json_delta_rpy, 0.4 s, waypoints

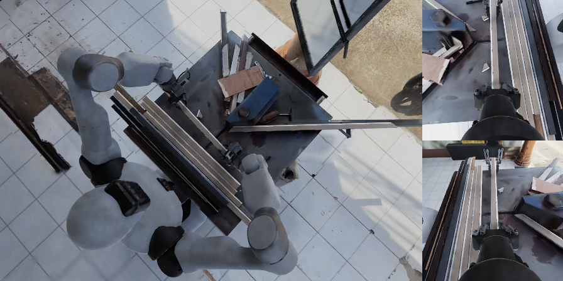R 393 -14 48, -1 54 -84, 100 0 -1, 28. L 391 266 51, 1 -28 -96, -100 -1 -1, 28. Camera 222 -126 1219, 13 15 -98, 74 -67 0

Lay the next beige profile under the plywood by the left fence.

{"right": {"position": {"x": 40.2, "y": 127.4, "z": 2.1}, "rotation": {"roll": 2.4, "pitch": -0.2, "yaw": -14.6}, "grip": 0.00}, "left": {"position": {"x": 113.5, "y": 116.5, "z": 2.2}, "rotation": {"roll": 18.4, "pitch": 0.5, "yaw": -14.7}, "grip": 0.00}}
